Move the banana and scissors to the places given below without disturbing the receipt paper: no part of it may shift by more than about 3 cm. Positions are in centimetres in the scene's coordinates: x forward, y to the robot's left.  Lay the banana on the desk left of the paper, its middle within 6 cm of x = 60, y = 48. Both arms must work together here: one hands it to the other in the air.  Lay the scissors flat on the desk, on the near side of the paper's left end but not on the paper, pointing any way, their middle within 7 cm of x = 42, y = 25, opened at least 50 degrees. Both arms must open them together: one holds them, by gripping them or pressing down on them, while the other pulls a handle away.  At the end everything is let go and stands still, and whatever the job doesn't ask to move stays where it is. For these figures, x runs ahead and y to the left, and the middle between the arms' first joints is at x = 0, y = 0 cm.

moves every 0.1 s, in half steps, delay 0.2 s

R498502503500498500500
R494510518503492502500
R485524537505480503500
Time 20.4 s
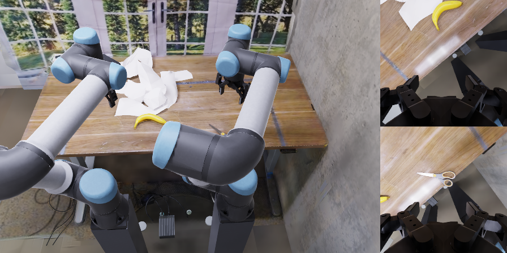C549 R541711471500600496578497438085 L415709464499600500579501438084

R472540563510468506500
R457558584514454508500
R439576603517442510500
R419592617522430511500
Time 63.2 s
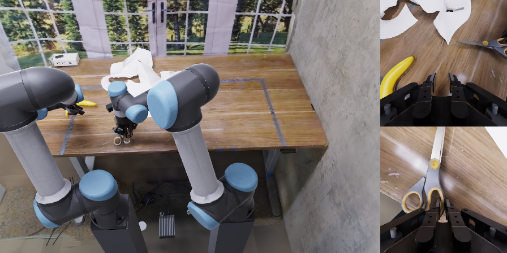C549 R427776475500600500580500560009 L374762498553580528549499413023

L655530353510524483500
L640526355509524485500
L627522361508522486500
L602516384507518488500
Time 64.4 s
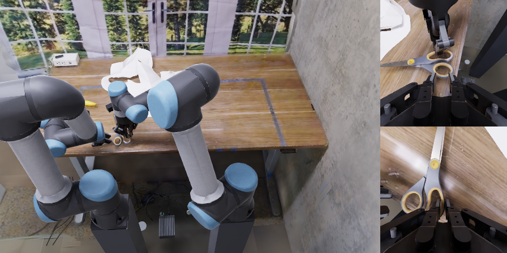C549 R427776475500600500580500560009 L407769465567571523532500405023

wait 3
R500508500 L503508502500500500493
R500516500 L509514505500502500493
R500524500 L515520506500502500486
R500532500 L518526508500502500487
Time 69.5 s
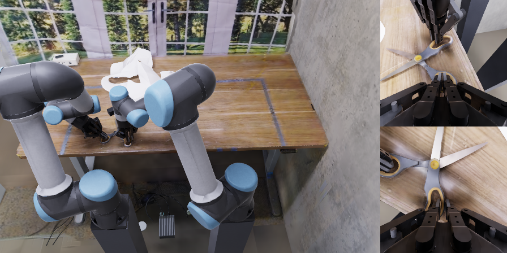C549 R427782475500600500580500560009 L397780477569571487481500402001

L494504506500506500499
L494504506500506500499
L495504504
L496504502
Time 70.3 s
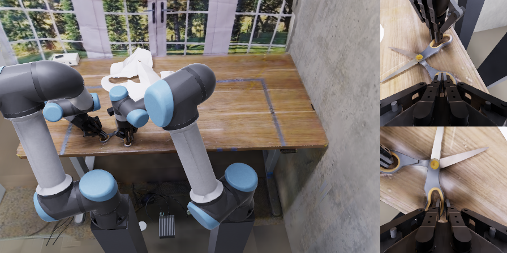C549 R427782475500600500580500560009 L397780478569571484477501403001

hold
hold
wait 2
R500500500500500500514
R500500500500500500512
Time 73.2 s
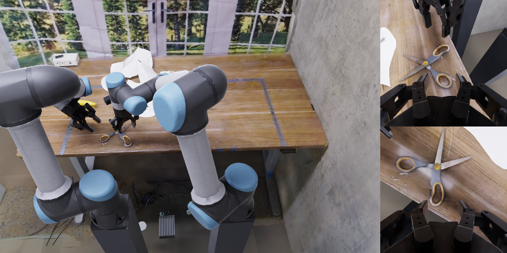C549 R427762475500600500580500560065 L390761480569570483477500403064

R500458500500500500515 L484466504502500501518
R500476500500500500506 L489480503
R500486500 L492490502
R500494500 L495494501
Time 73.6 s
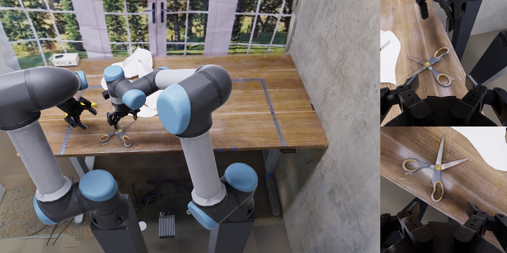C549 R427755475500600500580500560085 L387756480569571484477500403084

L496496502
hold
R500504500
R500504500
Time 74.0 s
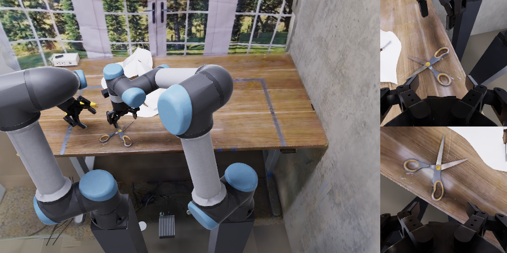C549 R427754475500600500580500560085 L387755480569571484477500403084

R500504500
R500504500
R501504498
R501506498
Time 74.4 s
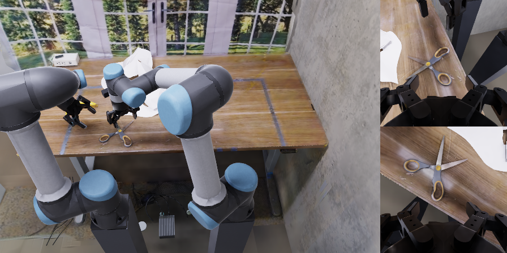C549 R427754475500600500580500560085 L387755481569571484477500403084

R501506498
R501504498
hold
hold
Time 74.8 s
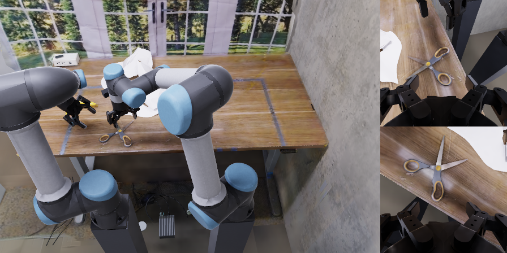C549 R427754475500600500580500560085 L387755481569571484477500403084

hold
hold
hold
hold
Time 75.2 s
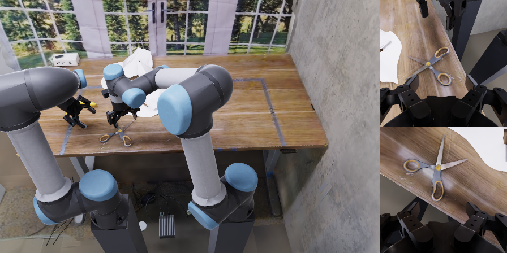C549 R427754475500600500580500560085 L387755481569571484477500403084

done
